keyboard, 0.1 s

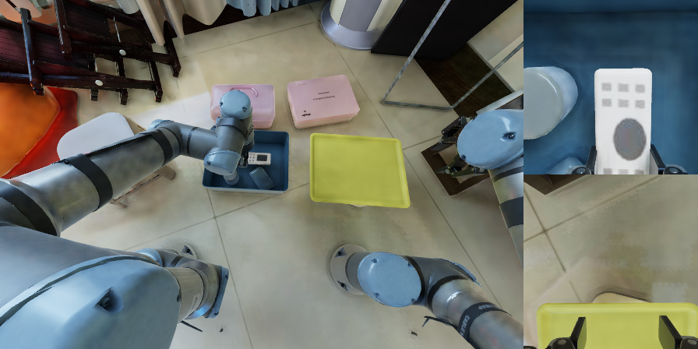R 472 504 209, 0 100 0, -8 0 -100, 63. L -63 712 304, 0 100 -1, 6 1 100, 44. Camera 766, 0 95 31, 100 0 0

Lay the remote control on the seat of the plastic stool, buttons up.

L> r5 x40
